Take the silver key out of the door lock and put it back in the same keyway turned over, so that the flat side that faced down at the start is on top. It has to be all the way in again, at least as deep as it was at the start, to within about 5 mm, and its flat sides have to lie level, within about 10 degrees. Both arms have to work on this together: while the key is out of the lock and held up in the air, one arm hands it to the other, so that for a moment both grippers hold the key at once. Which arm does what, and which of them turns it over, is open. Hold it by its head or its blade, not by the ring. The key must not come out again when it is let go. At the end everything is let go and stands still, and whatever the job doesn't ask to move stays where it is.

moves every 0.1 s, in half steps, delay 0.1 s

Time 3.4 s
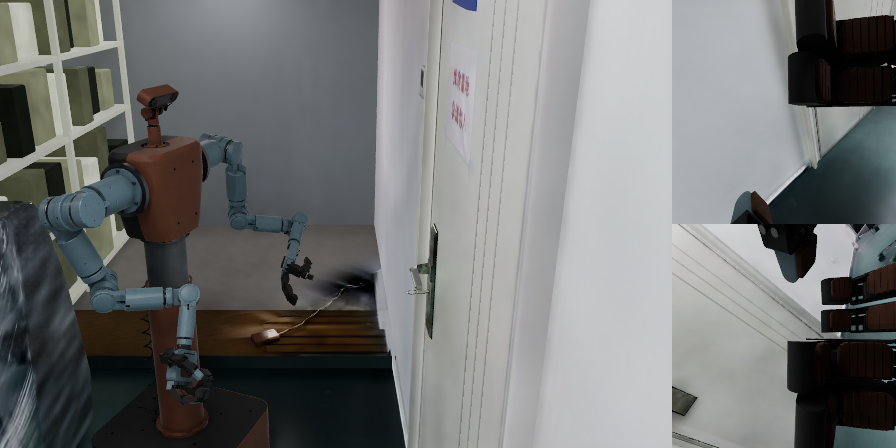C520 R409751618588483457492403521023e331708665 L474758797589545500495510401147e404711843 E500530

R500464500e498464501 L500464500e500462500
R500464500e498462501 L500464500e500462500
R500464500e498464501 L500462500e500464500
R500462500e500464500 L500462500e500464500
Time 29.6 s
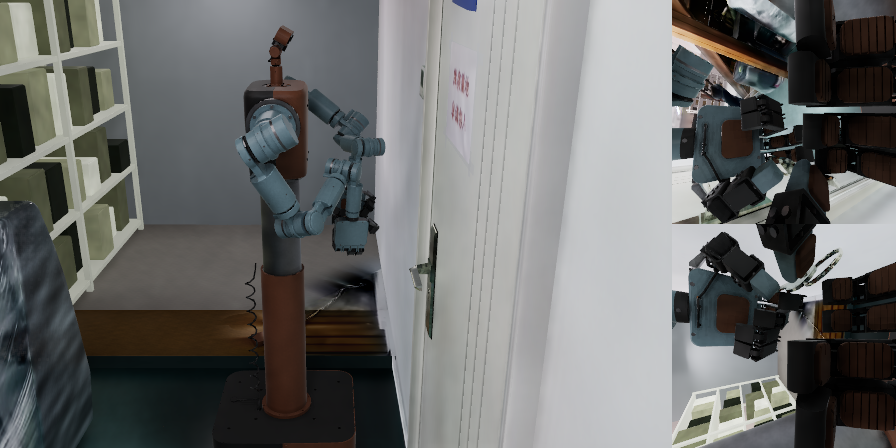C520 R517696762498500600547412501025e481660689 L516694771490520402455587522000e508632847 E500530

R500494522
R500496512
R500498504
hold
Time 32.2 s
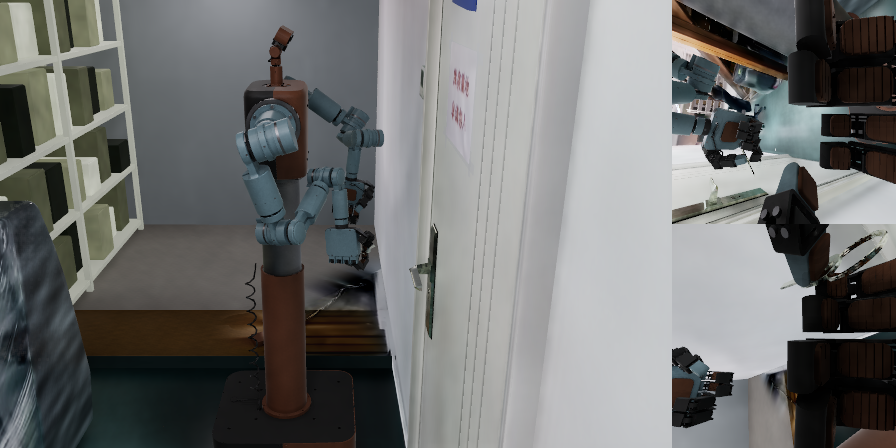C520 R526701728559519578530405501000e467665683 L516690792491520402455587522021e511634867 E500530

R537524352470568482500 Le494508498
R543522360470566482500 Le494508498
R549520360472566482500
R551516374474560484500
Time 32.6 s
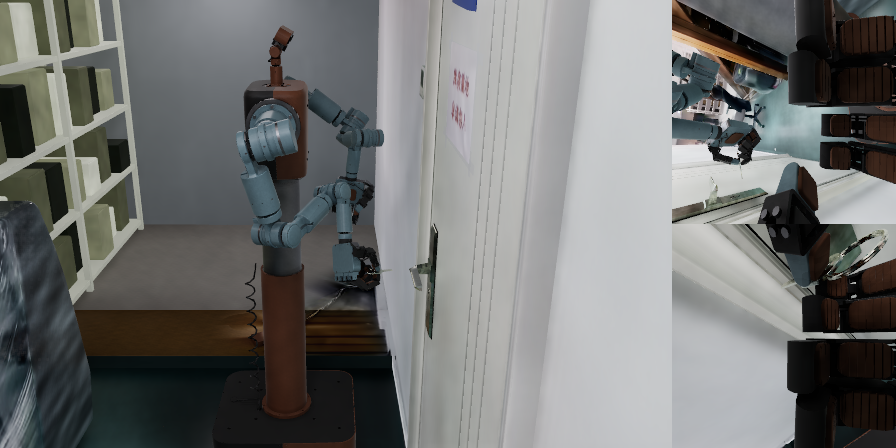C520 R533706699590522538520402509000e464666680 L516690792491520402455587522021e510634867 E500530

R551516386478554488500e540490518
R549512418484538492500e542488518
R542510444488526494500
R536504470494514496500
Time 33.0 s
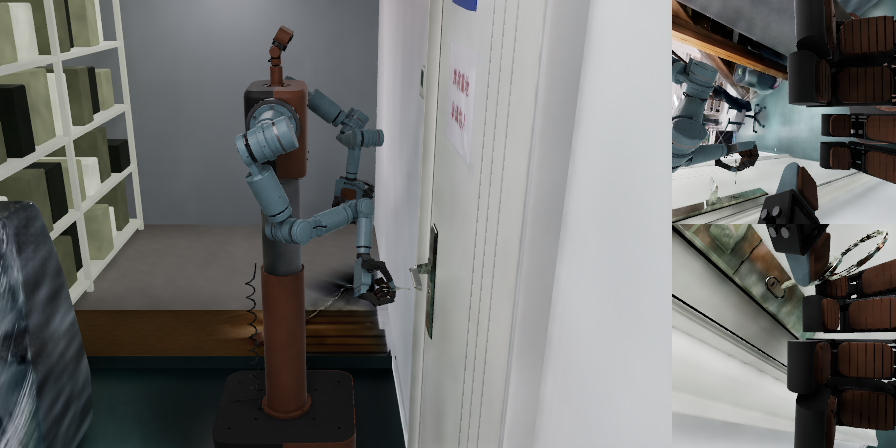C520 R545709674599514494515403519000e473664683 L516690792491520402455587522021e510634867 E500530

R530500490
R524498498
R520498500
R512498502
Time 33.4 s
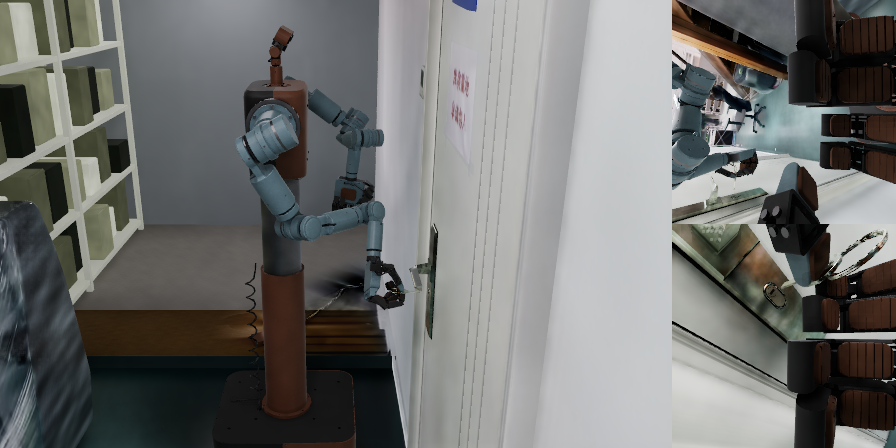C520 R551710671599513490514403520000e479662684 L516690792491520402455587522021e510634867 E500530

R504498500
hold
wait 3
R504500502
R510500502
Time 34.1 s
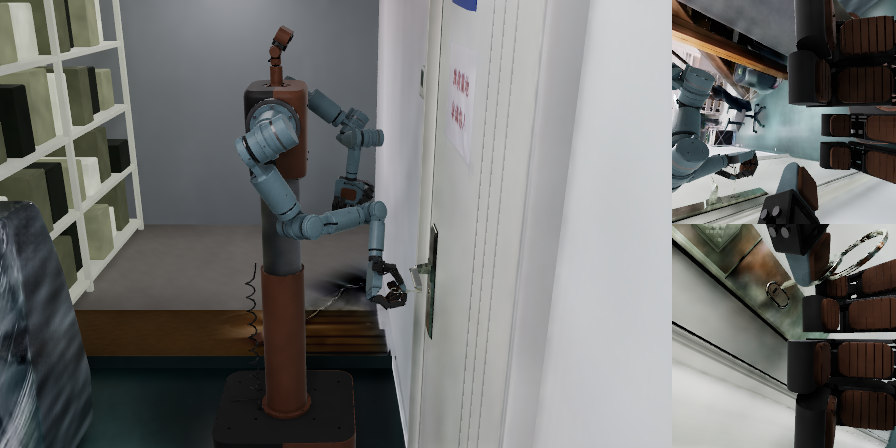C520 R552710671599513490514403520000e480661684 L516690792491520402455587522021e510635867 E500530

R514500500
R516500500
R514500502
R512498502
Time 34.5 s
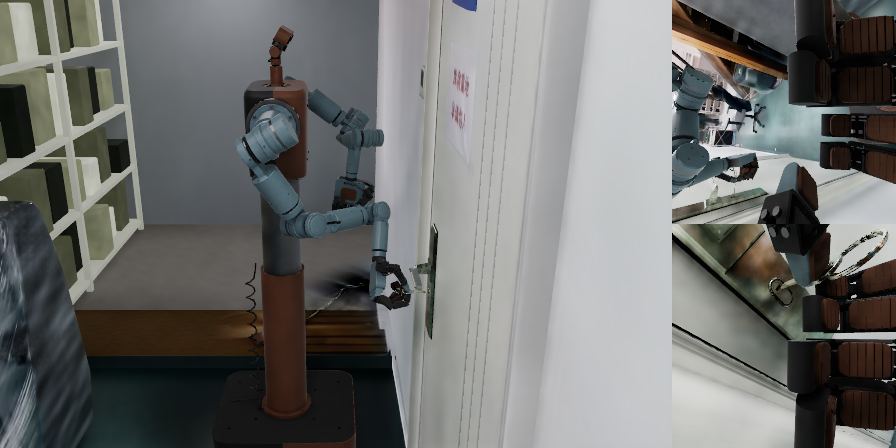C520 R555710671599513490514403520000e483660685 L516690792491520402455587522021e510635867 E500530

R506498500
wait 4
R502498500
R504498500
R506500500
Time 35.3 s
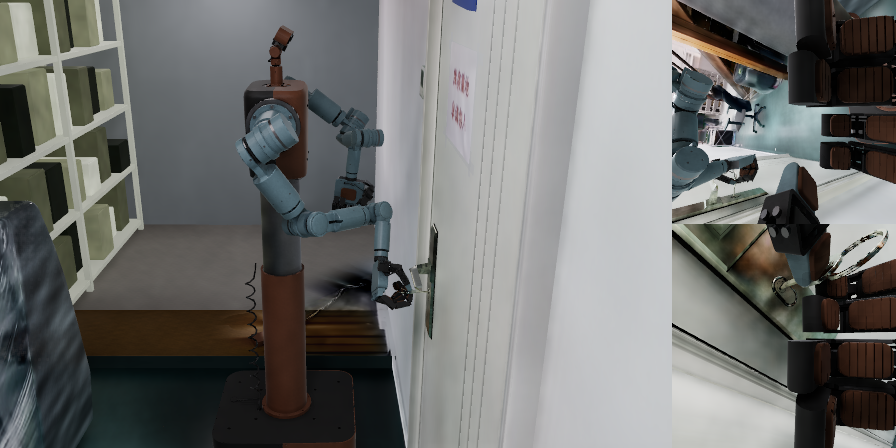C520 R556710672599512490514403520000e484659685 L516690792491520402455587522021e510635867 E500530

R508500500
R508498500
R508498500
R510498500
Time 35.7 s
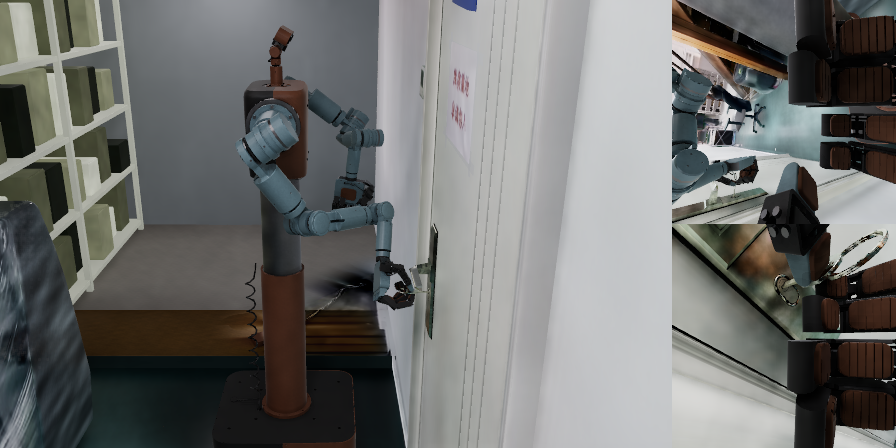C520 R558710671599512490514403520000e485659686 L516690792491520402455587522021e510635867 E500530

R506498500
hold
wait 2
R502498498500498498500
R506498496500498494500
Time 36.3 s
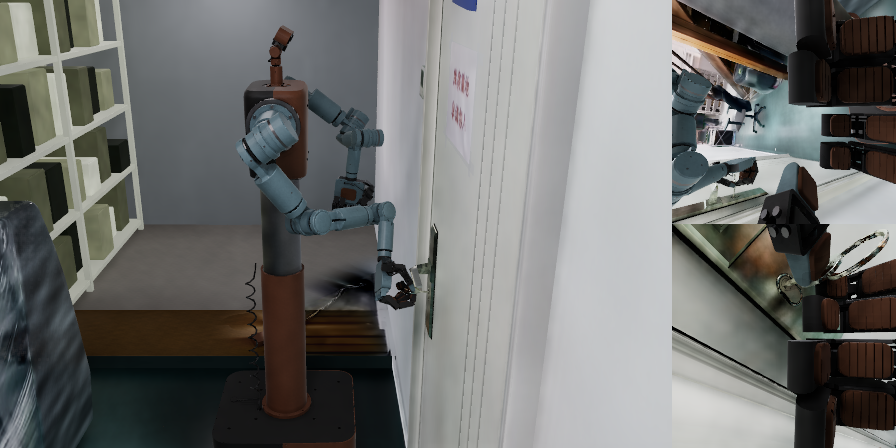C520 R559710672599512490514403520000e486658686 L516690792491520402455587522021e510635867 E500530

R508498498502498488500
R510496500504496484500
R510494500502496480500
R512494498500498478500
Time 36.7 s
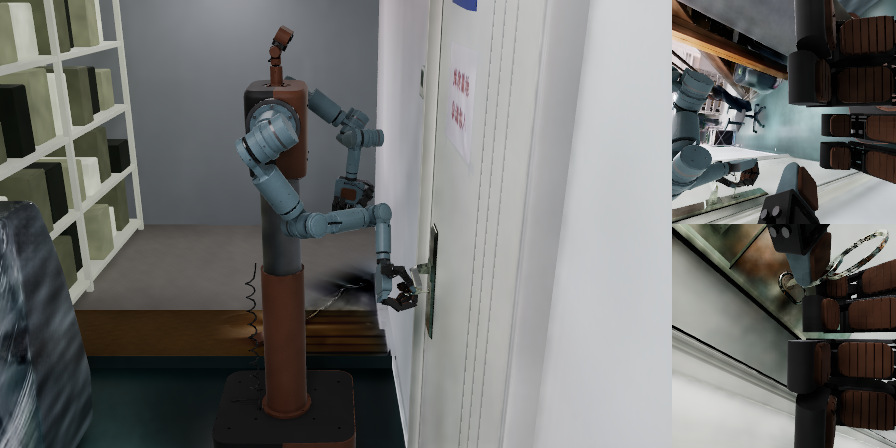C520 R560710672600504492505402518000e483660684 L516690792491520402455587522021e510635866 E500530

R512496500500498478500
R514494500498498476500
R514494498498500484500
R512496498500500490500
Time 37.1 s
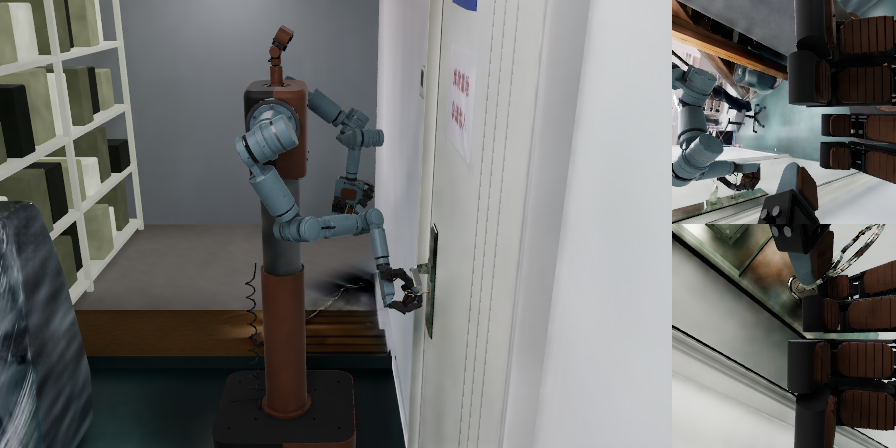C520 R563710671599487493489402518000e479662682 L516690791491520402455587522021e511635866 E500530

R512496502
R512496504
R512496502
R508496500
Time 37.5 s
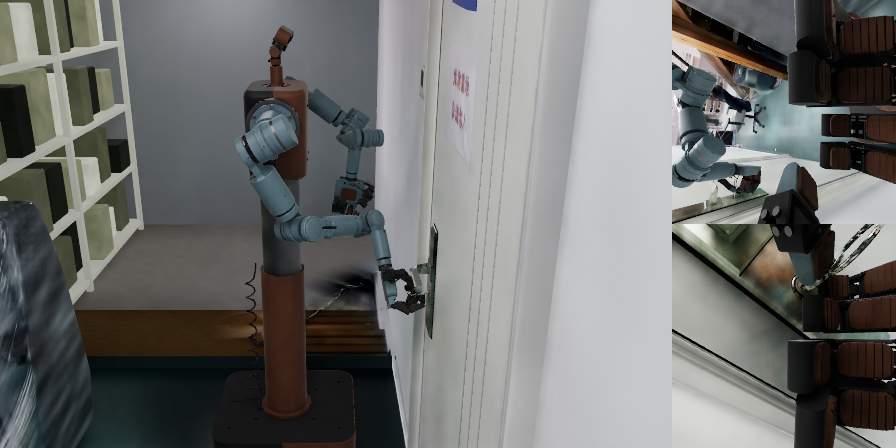C520 R565709671598484491485403518000e479662682 L516690791491520402455587522021e511635866 E500530

R506498500
R504498500
hold
hold
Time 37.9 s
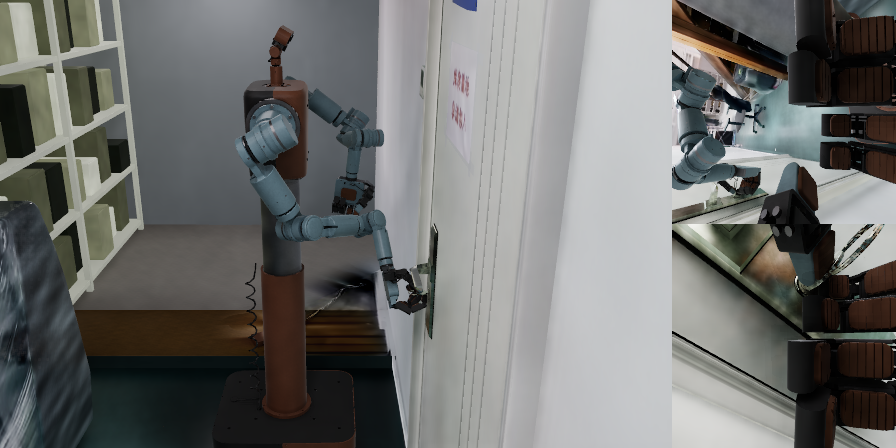C520 R566709671598483491485403518000e480661682 L516690791491520402455587522021e511635866 E500530

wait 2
R496498498500500500521
R492498496500500502521
R490500498500500502513
R488500500
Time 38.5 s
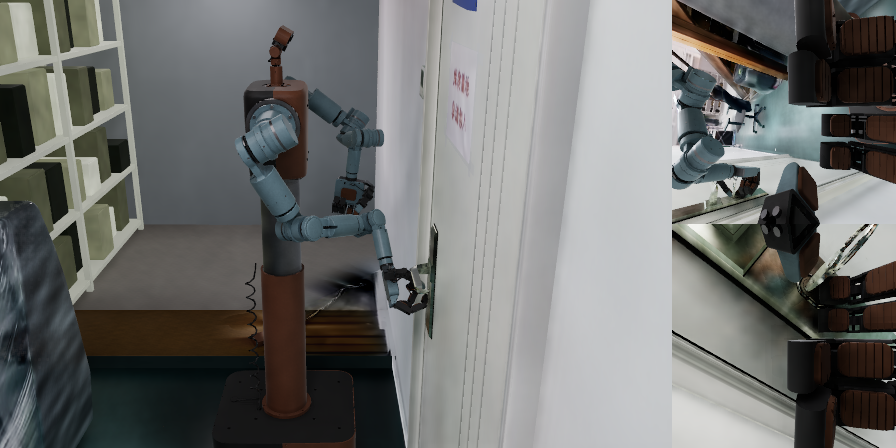C520 R566709671598483492485403518018e479662681 L516690791491520402455587522021e511635866 E500530

R482500500
R478502500
R468502500
R460502500
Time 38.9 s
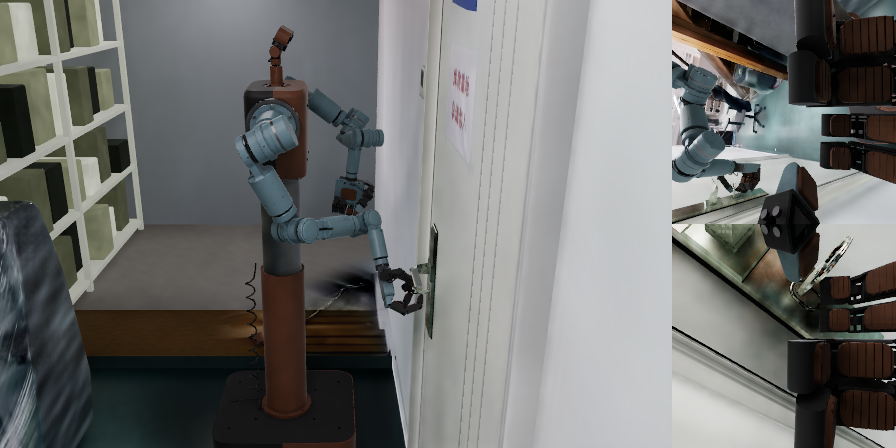C520 R562709671598484492485403518019e476663681 L516690791491520402455587522021e511635866 E500530

R454502500
R448500500
R452500502
R454500502
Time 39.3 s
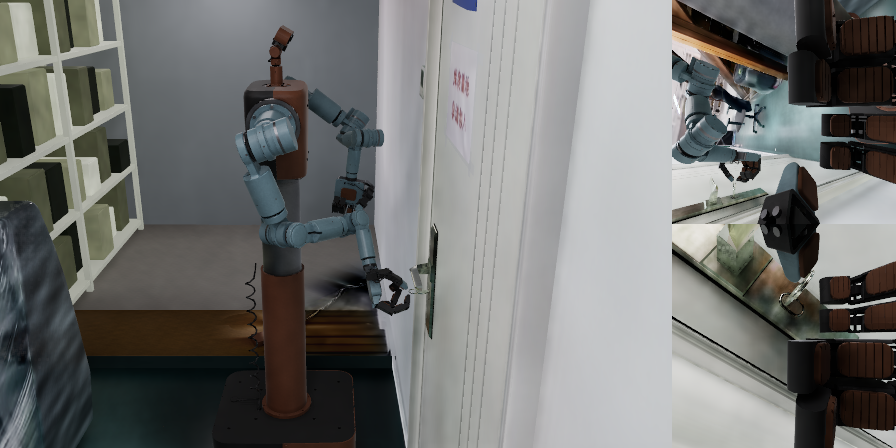C520 R552709671598484493485403518019e468666679 L516690791491520402455587522021e511635866 E500530

R464502500
R474502500
R486500500
hold
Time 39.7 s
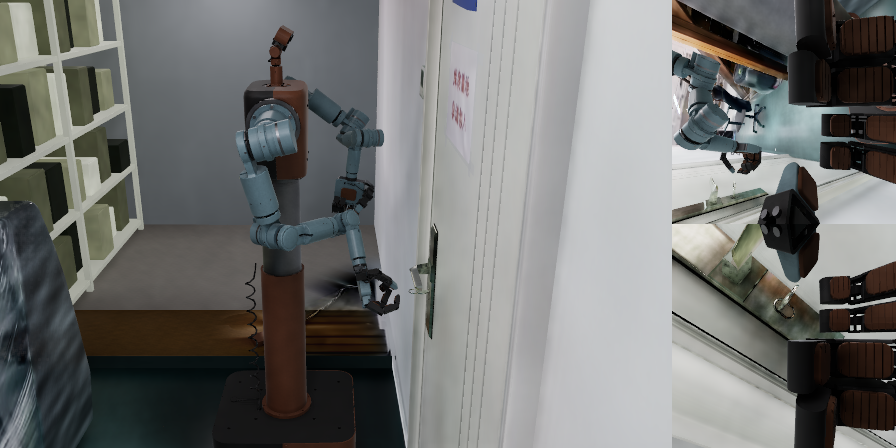C520 R545709672598484493485403518019e462667678 L516690791491520402455587522021e511635866 E500530

hold
hold
hold
hold
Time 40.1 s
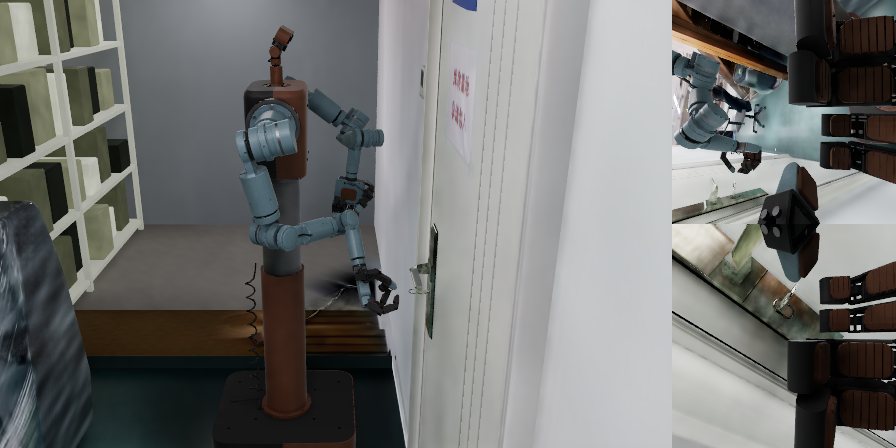C520 R545709672598484493485403518019e462667677 L516690791491520402455587522021e511635866 E500530

hold
hold
hold
hold
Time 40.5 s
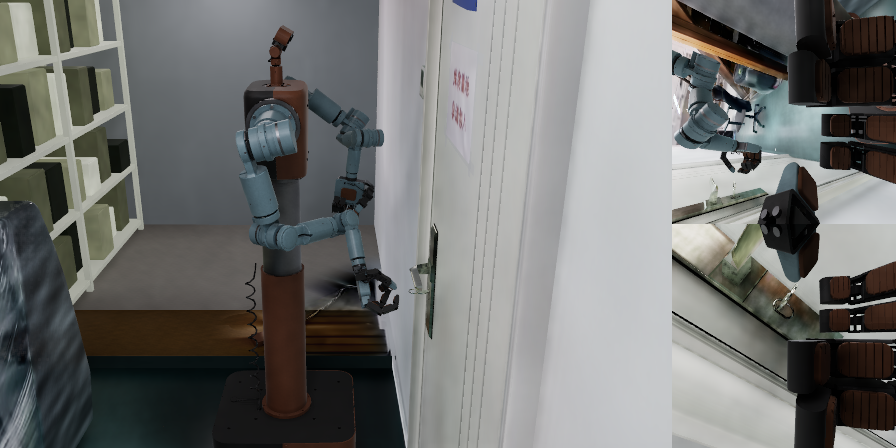C520 R545709672598484493485403518019e462667677 L516690791491520402455587522021e511635866 E500530

hold
hold
hold
hold
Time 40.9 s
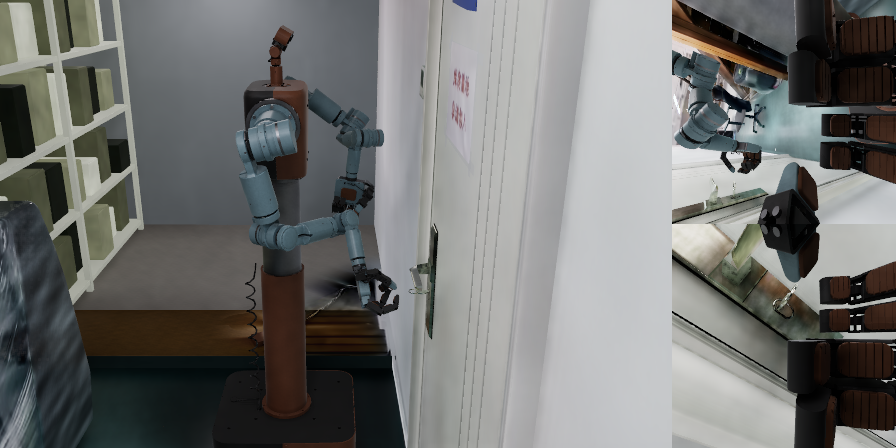C520 R545709672598484493485403518019e462667677 L516690791491520402455587522021e511635866 E500530

done
